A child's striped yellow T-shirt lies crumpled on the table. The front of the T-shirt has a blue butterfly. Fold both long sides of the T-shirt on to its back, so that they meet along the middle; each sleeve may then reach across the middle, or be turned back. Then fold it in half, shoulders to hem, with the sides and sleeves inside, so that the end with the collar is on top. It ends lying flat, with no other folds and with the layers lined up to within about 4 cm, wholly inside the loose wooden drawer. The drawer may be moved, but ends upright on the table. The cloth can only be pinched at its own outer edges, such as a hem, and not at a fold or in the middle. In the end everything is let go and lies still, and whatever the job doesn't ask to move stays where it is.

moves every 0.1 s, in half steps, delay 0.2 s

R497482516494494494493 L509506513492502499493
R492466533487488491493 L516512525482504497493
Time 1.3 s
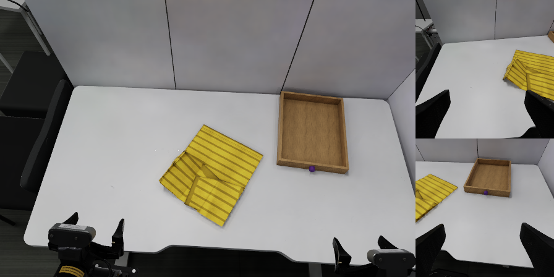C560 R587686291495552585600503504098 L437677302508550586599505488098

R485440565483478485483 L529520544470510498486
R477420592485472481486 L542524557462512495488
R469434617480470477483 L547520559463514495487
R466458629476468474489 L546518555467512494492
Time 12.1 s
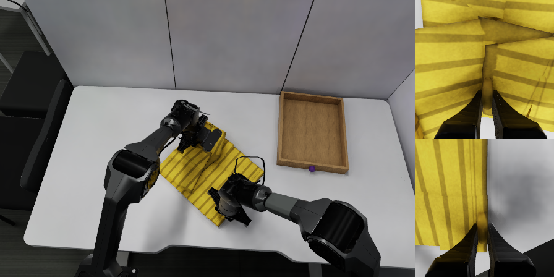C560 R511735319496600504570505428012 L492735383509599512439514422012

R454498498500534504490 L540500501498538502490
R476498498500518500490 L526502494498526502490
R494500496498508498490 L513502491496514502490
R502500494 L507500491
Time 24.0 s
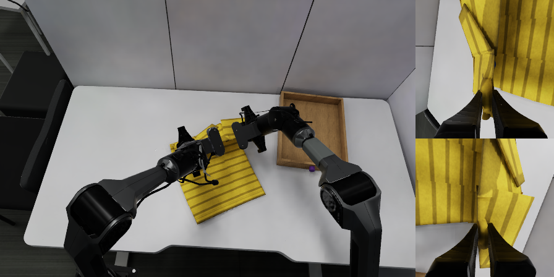C560 R528712382460586533472454584011 L486704369489583555524556421012

R526368530525534514490 L515402565525536514490
R526362522527532512490 L516398557529534510490
R525360516527532512490 L520386557533536508490
R521360514529530512490 L520378553535536505490
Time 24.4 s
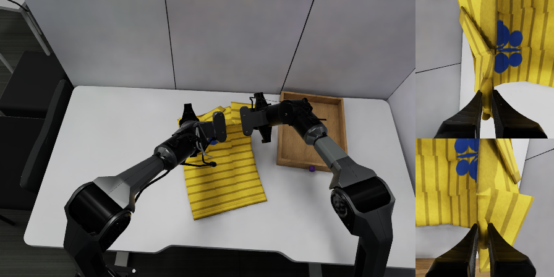C560 R532700386463581545487448584011 L488694377494577563506564423012

R519358511531528510490 L520372549536534503490
R515358511533524510490 L519374543534532501490
R513356509537522509490 L519378539532530502490
R513344511541520509490 L521368537536524499490
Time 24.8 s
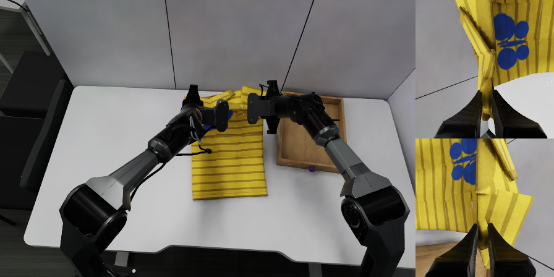C560 R537685387470576558501440580011 L491678385504566575489575434012

R515332513545518511490 L525356534538520497490
R517320517551516510490 L527344532540516495490
R509356511541510509490 L516382521530510496490
R511354511543508509490 L517386519530508496490
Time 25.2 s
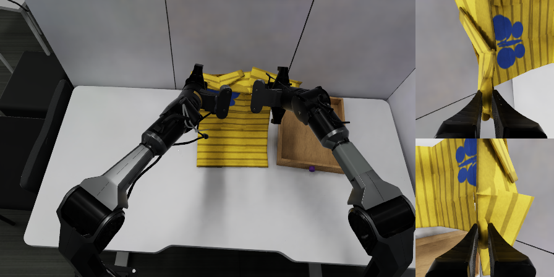C560 R541668390477565572510428569011 L495660392514553583482584449012

R507346515549506508490 L516384525532506498490
R508326523557508510490 L519364533538508497490
R501354514547504510490 L510394523530506498490
R497366516545502509490 L506408526528504498490
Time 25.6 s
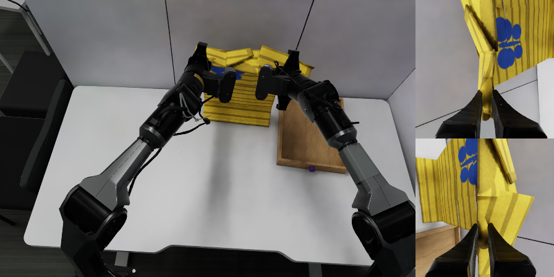C560 R544650395482549585514415551011 L499642397519539590482592465012

R496378524545500507490 L501416534530502498490
R494386527543500507490 L499422536528500498490
R494398525540502505490 L498426530526500498490
R495420510529500506490 L497444516520500498490
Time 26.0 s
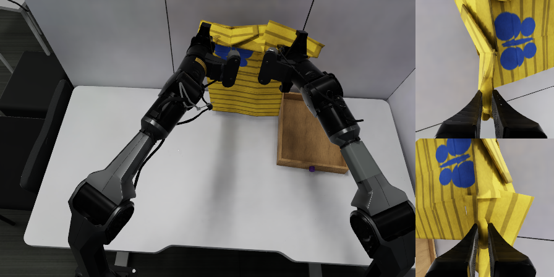C560 R544639400482535592514408537011 L500634402520529594482595474012

R494434498521498506490 L496458506514502499490
R493444490517498507490 L494468500510500499490
R493446488514498505490 L494470498508500499490
R493446488515496507490 L496470496508500497490
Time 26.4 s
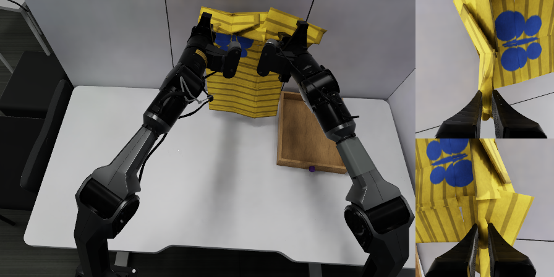C560 R545636403484529594514406531011 L500630404520524595481596479012

R493448488515496507490 L496472496508500497490
R493448486514496505490 L496472496508500497490
R491448487513496507490 L496472496508500497490
R493450486513496507490 L496474496508500497490
